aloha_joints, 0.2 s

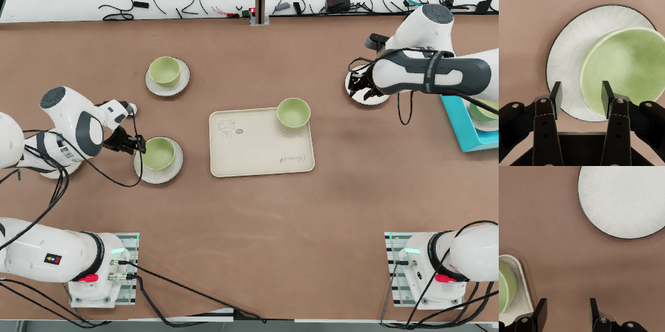R joints 13 4 7 -134 11 143 23, 495 -318 177, 6 16 -99, -20 -97 -16, 45. L joints -13 -9 -1 -165 -30 157 14, 339 428 97, 0 -20 -98, -1 -98 20, 45. Camera -39 22 1038, 32 2 -95, 0 -100 -2
[-0.219, -0.152, -0.011, -2.886, -0.519, 2.733, 0.247, 0.51, 0.222, 0.063, 0.127, -2.339, 0.191, 2.496, 0.394, 0.52]

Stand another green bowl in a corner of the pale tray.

[-0.227, -0.108, -0.012, -2.872, -0.536, 2.764, 0.260, 0.51, 0.183, 0.017, 0.098, -2.390, 0.261, 2.487, 0.301, 0.51]
